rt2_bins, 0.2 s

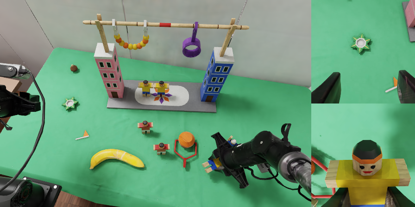R 213 -218 65, 2 32 -95, -76 -61 -22, 29. L 213 328 269, 64 7 -77, 10 -100 -1, 51. Camera 10 -66 724, 49 11 -86, 21 -98 0

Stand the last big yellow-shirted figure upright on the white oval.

0 146 137 136 126 106 146 255 128 128 128 128 128 128 123
